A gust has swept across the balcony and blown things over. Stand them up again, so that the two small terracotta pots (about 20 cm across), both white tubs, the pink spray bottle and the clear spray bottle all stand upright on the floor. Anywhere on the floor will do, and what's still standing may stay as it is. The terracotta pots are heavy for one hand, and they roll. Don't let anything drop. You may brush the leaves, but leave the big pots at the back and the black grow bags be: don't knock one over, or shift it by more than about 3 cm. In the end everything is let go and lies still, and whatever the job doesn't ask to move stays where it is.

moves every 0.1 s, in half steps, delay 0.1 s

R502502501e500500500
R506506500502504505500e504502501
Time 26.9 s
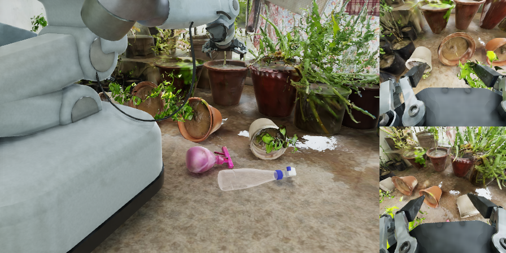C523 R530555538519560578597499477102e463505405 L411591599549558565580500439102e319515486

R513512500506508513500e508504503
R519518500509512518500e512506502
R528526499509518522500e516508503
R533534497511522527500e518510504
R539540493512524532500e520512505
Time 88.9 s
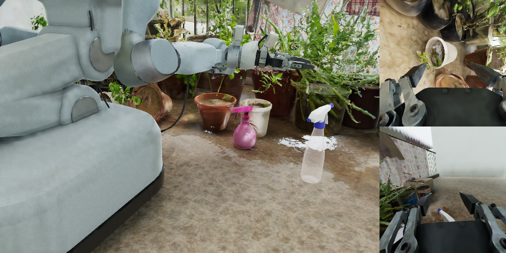C523 R590549489596508474474500404071e470536432 L390601623520569570543430557102e324528499

hold
hold
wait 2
L506518519
L510536538
L514544545
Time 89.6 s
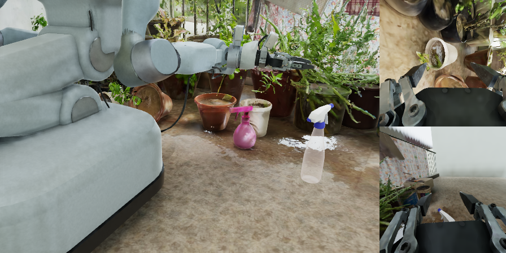C523 R590549489596508474474500404071e470536432 L390603626520569570543430557102e325530501

L512542543
L513538536499500502463e509524546
L511536534499500502463e508520543
L509530529500500500460
L508526524500500500465
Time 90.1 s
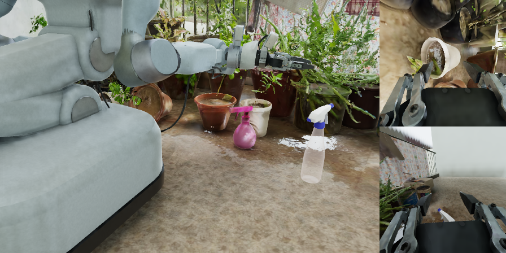C523 R590549489596508474474500404071e470536432 L393612635519569570543430557073e329536510

L508522520500500500466
L509520518500500500478
L512502519497500503483
L518484521492500504490
L531466539492502506490e509514558
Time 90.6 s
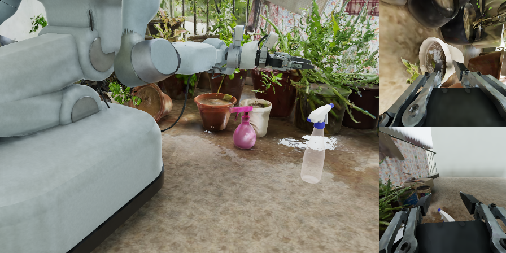C523 R590549489596508474474500404071e470536432 L394617640517572568544433560026e333540517

L541454553491502507494e518520576
L552454563491502507491
L555460566491502507492
L540472550494502506495
L537482551494500506493
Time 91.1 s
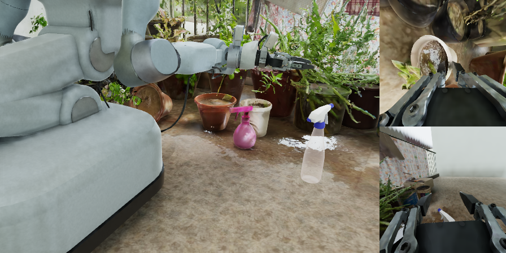C523 R590549489596508474474500404071e470536432 L402610650512579560548443566016e338544533

L540492555488500509494
L538490549494502506500
L538496549493502508500
L540508550488500511500
L536504547491500507500
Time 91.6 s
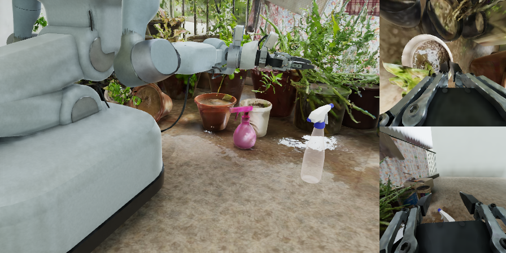C523 R590549489596508474474500404071e470536432 L411608662506585552553453571008e350546551

L534508548489500507500
L537516551486500510500
L531514543488500509500
L526516535491500507500
L523520531491500507500
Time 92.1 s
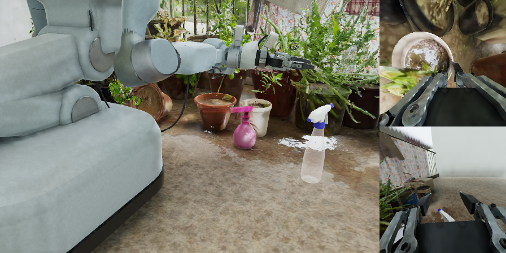C523 R590549489596508474474500404071e470536432 L419611673501590543555464575010e365544568

L522520529491500507500e534474554
L515516522494500506500e522476546
L509514518495500507504
L507512515496500505500
L507512511
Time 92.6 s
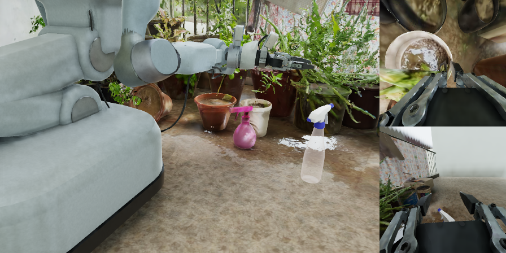C523 R590549489596508474474500404071e470536432 L424615679496592538557471577012e372539578

L506512508497500503500
L504514506494500504500e508484524
L506512508494500504500e510482527
L500506511
L500504506
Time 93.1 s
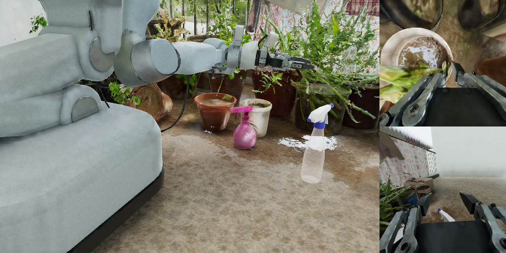C523 R590549489596508474474500404071e470536432 L426618681494594534557475578015e376536583

hold
hold
hold
hold
L502500501500502500525
L500500500500500500525
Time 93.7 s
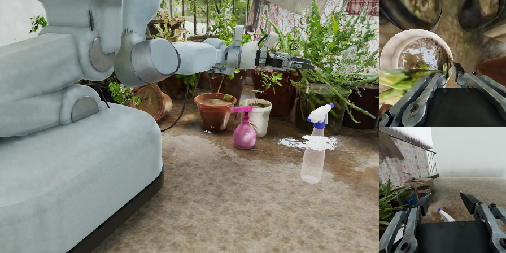C523 R590549489596508474474500404071e470536432 L426618682494594534558475578018e377536584

L500500500500500500518
L500500500500500500505
hold
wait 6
L503458480499500497500
L506418464496500492500
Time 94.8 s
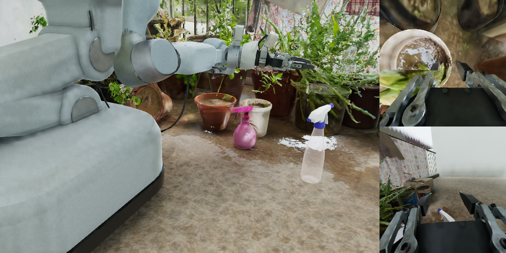C523 R590549489596508474474500404071e470536432 L426617681494594534558476578039e375536583

L523412453494500475500
L530430439492500463500
L522456431491502467510
L521466435491506471510e441510469
L523468440492506474507e444504478
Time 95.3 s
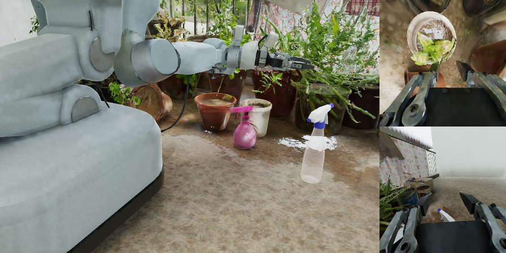C523 R590549489596508474474500404071e470536432 L431602665516596525552471580045e365540575

L516470442493506478513
L525472437490506480511
L520472437490506480508
L515478459495504485500e454492492
L512480455494506487511e448484498
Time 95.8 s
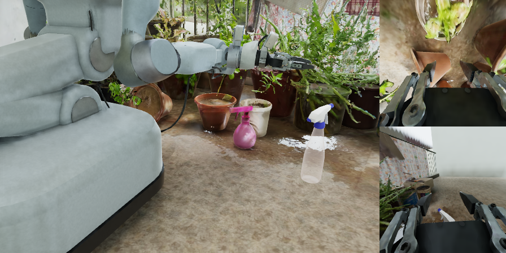C523 R590549489596508474474500404071e470536432 L437596650535593515550468580059e355542569

L516478444493510485510
L523478436491510482507
L514484454494506487500e462488495
L513488462495506490500e459482507
L512496466496506492500
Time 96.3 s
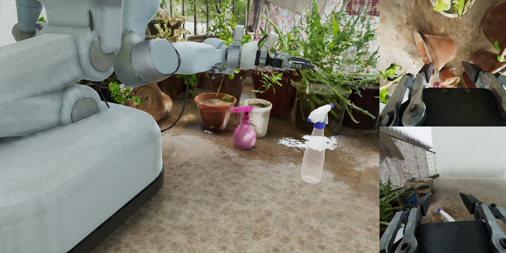C523 R590549489596508474474500404071e470536432 L441591637547588506551467579069e345540567

L516500466494506494500
L514498473494506494500e481490506
L512496479496504494500e478486509
L505498487499502497500
L509496486499502496500
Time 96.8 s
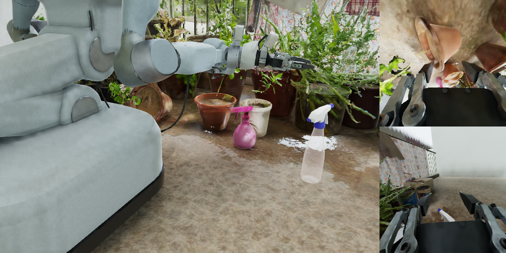C523 R590549489596508474474500404071e470536432 L443591630552586499553469579069e341537567

L509496486499504496500
L507498486498504495500
L507496486
L503498491e491496501
L503496497e492494504
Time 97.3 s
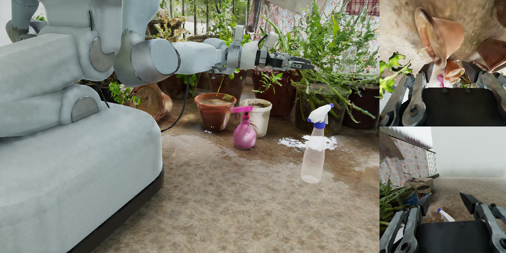C523 R590549489596508474474500404071e470536432 L445591627554584497554468578069e340537567

hold
L504496501
L503496503
L502496501
hold
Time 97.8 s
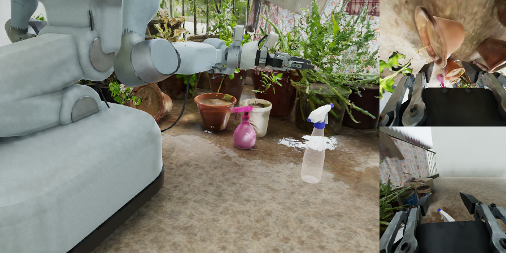C523 R590549489596508474474500404071e470536432 L445591626554584497554468578069e339537567

hold
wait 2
L513522498501500498492
L525544494501500498492
L527556489498500499476
L526550492497500501480
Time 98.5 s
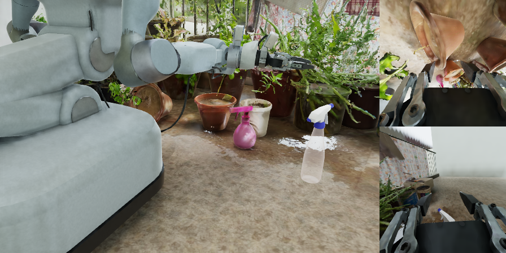C523 R590549490596508474474500404071e470536432 L449595626556583498553467578060e341538566

L520540497499500502474
L518528498500500500483
L518510510497498501483
L523494525497496503490
L533480544497488503491
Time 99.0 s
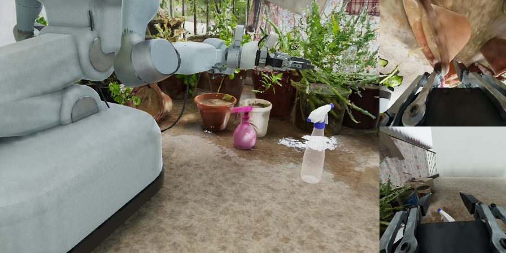C523 R590549490596508474474500404071e470536432 L454602626554584496553469579027e347540566

L540476561497480503494
L539480565495476502493
L536486561495472502495
L528492559495470502494
L524494559495470502500
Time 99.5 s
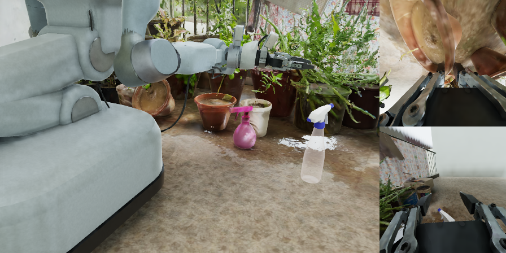C523 R590549490596508474474500404071e470536432 L462599637552585501540475588019e358541572

L515496560495470502493
L511498559496470501495e527492520
L503502558496470501494e523492519
L500504559496470501495
L492510563494470500495
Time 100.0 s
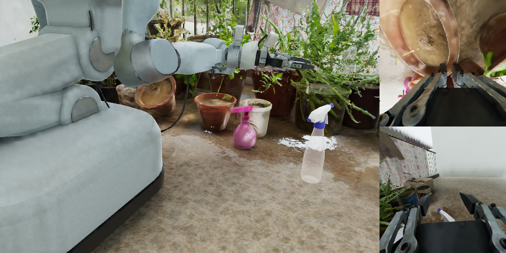C523 R590549490596508474474500404071e470536432 L465598650549586510516480597012e366540577

L487514567492470499500
L483520571489474500500
L484526569489480500500
L485522554494486500500
L488524547494492500500
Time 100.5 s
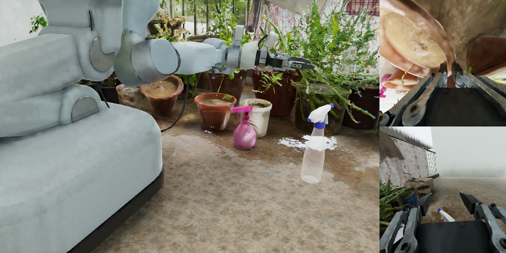C523 R590549490596508474474500404071e470536432 L462603667546588514492488599011e375536582

L491526543494498500500
L492526542494498500500
L493522531496498501506
L494518523496500501514
L496514518
